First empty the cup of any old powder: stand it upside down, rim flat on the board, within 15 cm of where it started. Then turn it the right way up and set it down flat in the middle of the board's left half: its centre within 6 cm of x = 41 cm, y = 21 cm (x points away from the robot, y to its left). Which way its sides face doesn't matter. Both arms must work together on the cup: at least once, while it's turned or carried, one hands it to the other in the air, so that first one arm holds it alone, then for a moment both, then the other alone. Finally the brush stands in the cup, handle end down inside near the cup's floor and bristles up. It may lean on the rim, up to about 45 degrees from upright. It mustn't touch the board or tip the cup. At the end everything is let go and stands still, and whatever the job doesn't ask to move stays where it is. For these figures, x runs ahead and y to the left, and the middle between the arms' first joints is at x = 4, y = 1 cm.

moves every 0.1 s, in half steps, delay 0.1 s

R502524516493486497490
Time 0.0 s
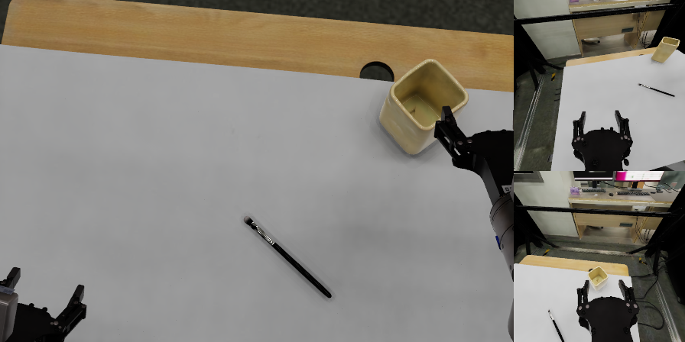C574 R564704328497556583600501503070e566699201 L442737287520556580597503474070e411667163

R505550534487474496490
R517564544485468492482
R518566548484464490487
R522572551482464489481
R520574551482464489486
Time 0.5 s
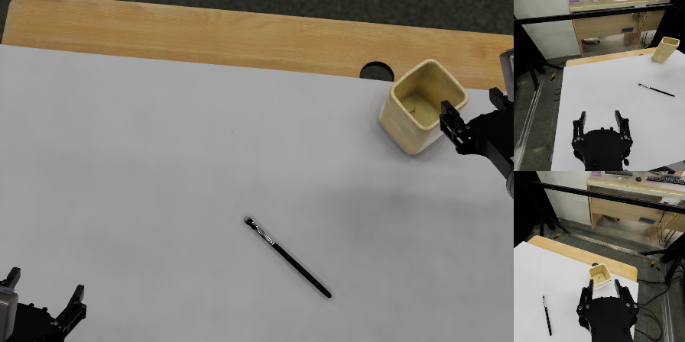C574 R565718337478565572595499530047e583693211 L442737287520556580597503474070e411667163

R520570551482464491489
R522568551482464491495
R522560549484468490500
R520554548484470490500
R513528530491484495500
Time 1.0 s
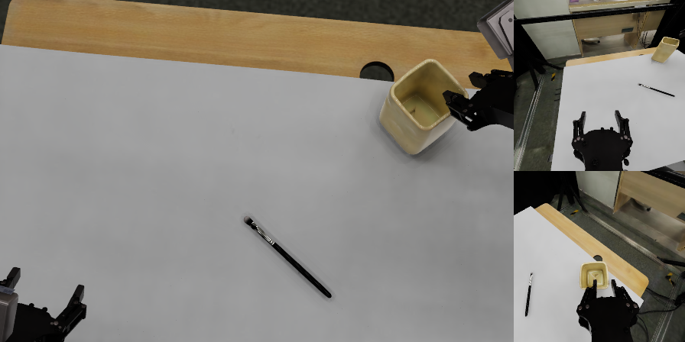C574 R568736348462577551580499560034e594682232 L442737287520556580597503474070e411667163

R506502515
hold
hold
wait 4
R489518510500502500500
R479534520500504500500
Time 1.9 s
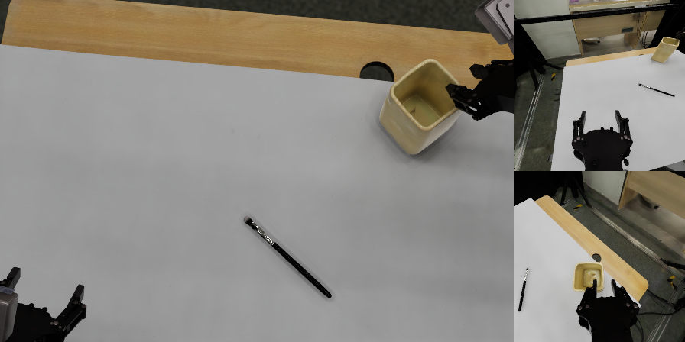C574 R569739351461579548577500563034e593679239 L442737287520556580597503474070e411667163

R478536518
R484528517
R492522515
R494518511
R499508506500502500466
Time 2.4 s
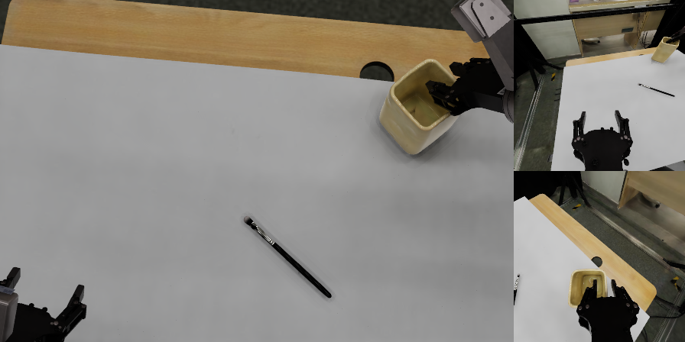C574 R564746355462579548578500562034e588680243 L442737287520556580597503474070e411667163

R500502502500502500466
R502500502500500498480
R502500502500500500493
R500500502502500500493
R500500500502500500493
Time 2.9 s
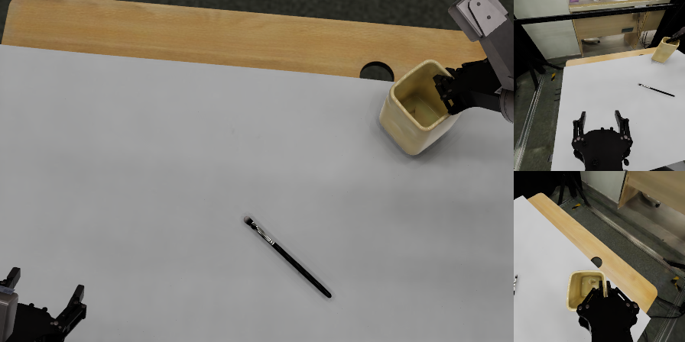C574 R564747356462579548578500562007e587680244 L442737287520556580597503474070e411667163

R500486500
R502474500
R503464504
R501462504
R501474504
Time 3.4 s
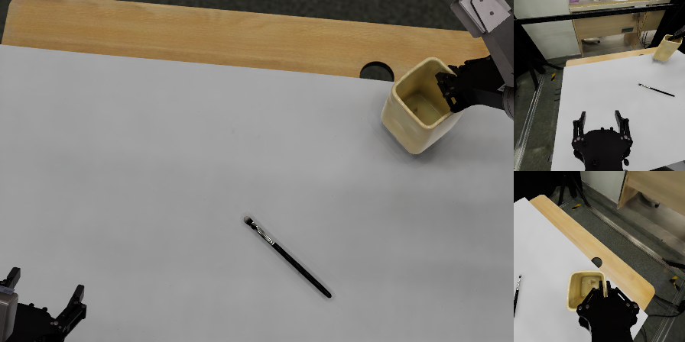C574 R564743355462579548578500562007e588680243 L442737287520556580597503474070e411667163

R501486504
R500494502
R498494502
R500494502
R500496502
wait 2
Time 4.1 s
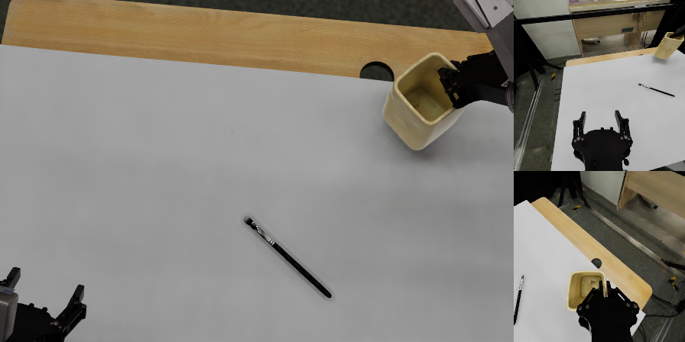C574 R564741356462579548578500562007e590680241 L442737287520556580597503474070e411667163

hold
R493490491511494494493
R485480482524490486493
R479482471530488483493
R476486465528486483493
R476488461528486483493
R478488461528486483493
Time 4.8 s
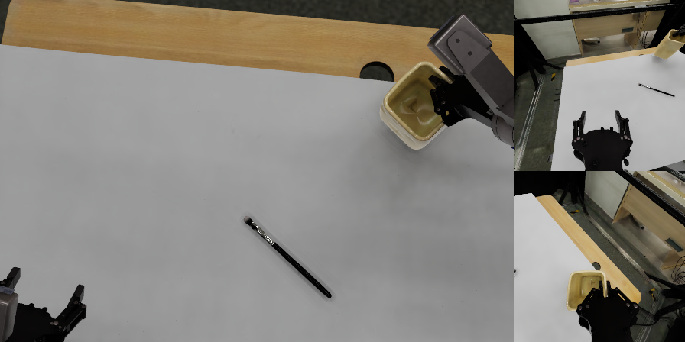C574 R560735351466571562571476567007e593683230 L442737287520556580597503474070e411667163

R475492457528486483493
R475492455528488483493
R472496452528486483493
R470498450530486483493
R470502448528486483493
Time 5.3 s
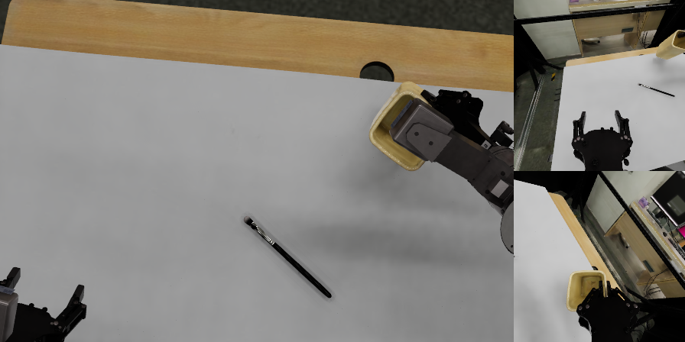C574 R554731341467556576557447563007e598684214 L442737287520556580597503474070e411667163

R467506446528486483493
R470508448528486483493
R469510444528486483493
R472512450526488484493 L528504510489504492500
R472514452524488486493 L556508522477506483500
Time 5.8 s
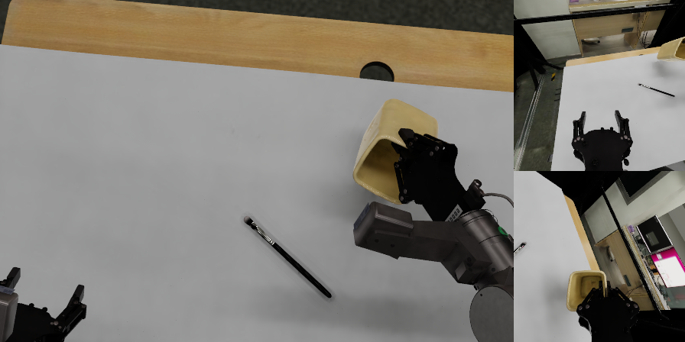C574 R546731329465539585539423551007e600682202 L443738287521558579596501474070e411668164

R481510469515492492493 L549494527486506486500
R485516468515492490493 L551492528485506484495
R482510464524490486493 L563504527477506481495
R485516468517492489493 L549494531486504486500
R485520468517492489493 L549494531486506486500
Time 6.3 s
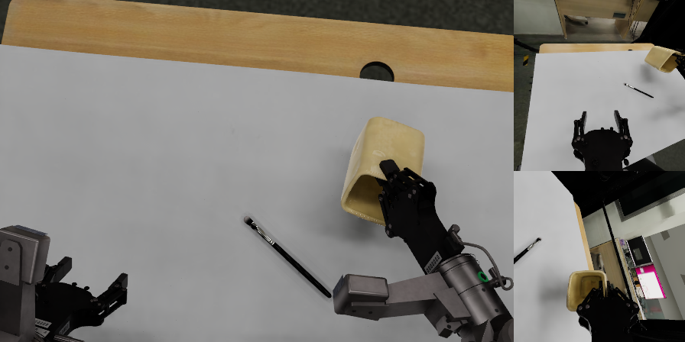C574 R541733320460526588525411538007e600682197 L458740293534569564594481470066e414681174

R483518466524490488493 L561504527477508481500
R483522470515492492493 L547496527485506484500
R485526472515492490493 L547496529486504486494
R483524470524490486493 L561506525477506481494
R486526474517492491493 L549498529485504484500
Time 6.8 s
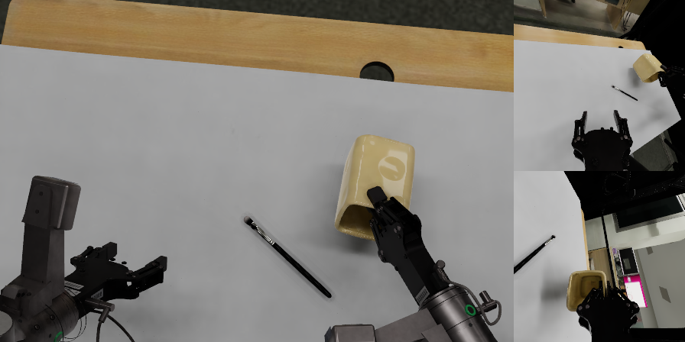C574 R537737313456514588513403522007e598683196 L470742296546574549588464471063e419691186

R488526478517492491493 L547498529484504486500e515532569
R488524478524490488493 L561504525475508482500e490530591
R489524481517492491493 L545500527486506488500
R492524485513494492493 L539504528484506490494
R492522485517494491493 L562506523475508482494e461506601
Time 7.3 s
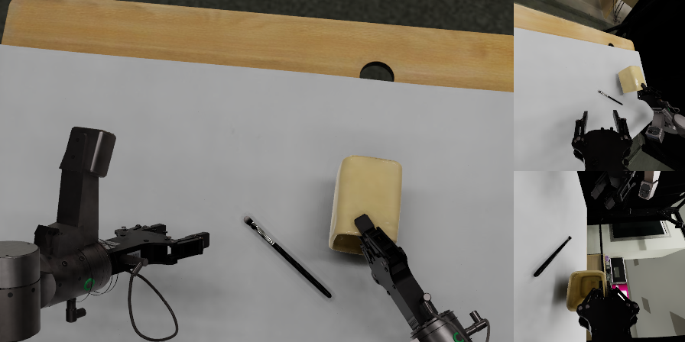C574 R534743307450504586503400507007e594686198 L483742302559573534581446475060e421699204

R494520489513496494493 L541508526482508491500e471504584
R495516497506498497493 L539508528485506492500
R498512500 L559506525477508483500
R496508499 L546504523484506486500e493494572
R496502499502498500514 L541506526484506488500
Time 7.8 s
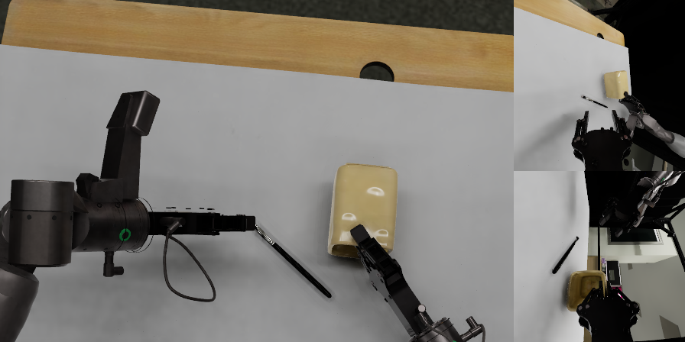C574 R534747305448501585499400500007e591689200 L497743307571568516570431482056e418700225

R496498501502498500508 L555510526475508486500
R498500500502500500505 L546502523482506487500e505486572
R500502498500500500514 L544504525482506489500
R497502496500500500514 L554508524477506485500
R498502498500500500509 L548502521482504487500
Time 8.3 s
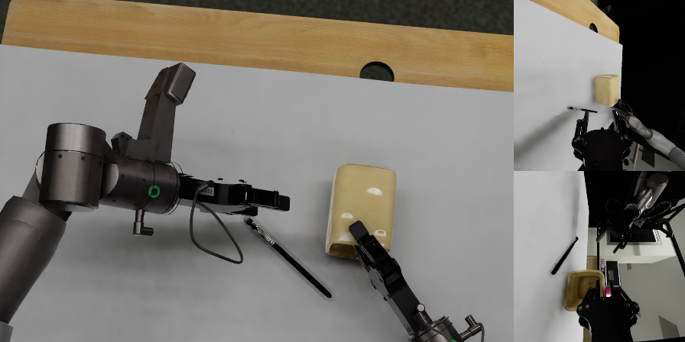C574 R534747306447500585500400499024e591689200 L509745312580560499560420493056e421697242

R502502486 L537504518484506490500e508472566
R504502475 L537506518484506488500e513468569
R506504473 L532508521487504492500
R504502477 L527506516489504494500
R502500486 L519500507493504495500
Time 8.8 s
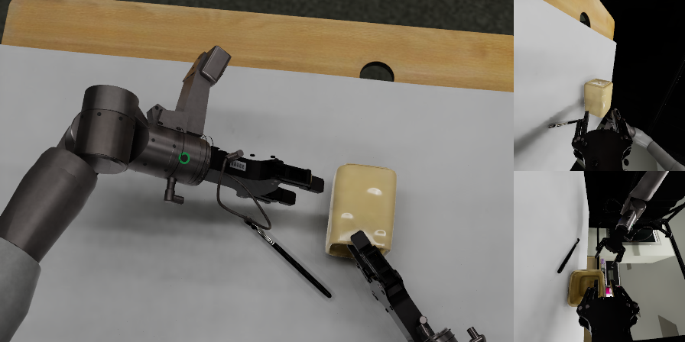C574 R534747301447499585500400499029e592688198 L520745317587548487549413504056e426691258

R504500485 L505502505
R503500483 Le483484519
R505502483 Le477482520
R504502485 L494506501
R504500485
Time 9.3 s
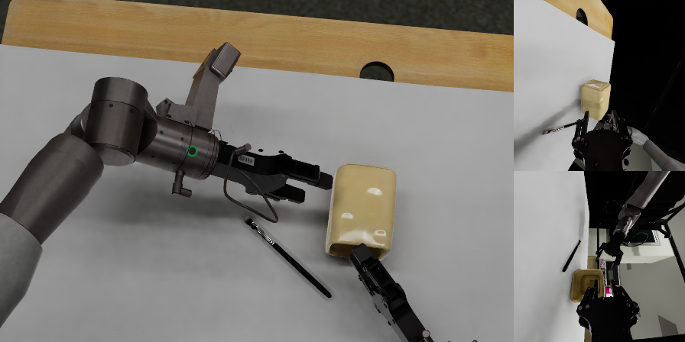C574 R535747298447500585500400499029e593687196 L521746317586548486549413504056e425687263

R504500485
R504500487 Le478482518
R503500493 Le478482518
L492506501
hold
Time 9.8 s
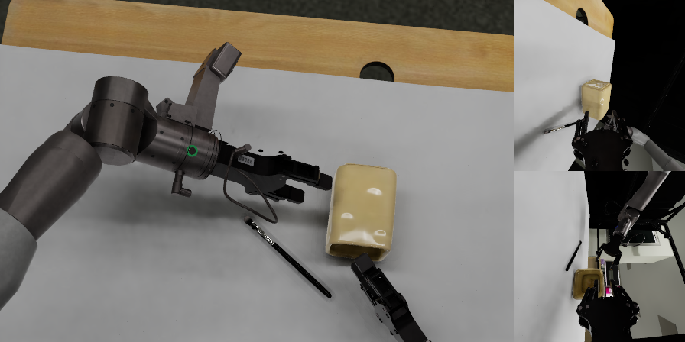C574 R535747295447500585500400499029e594686195 L521746318586548486549413503056e424685264

hold
hold
hold
hold
hold
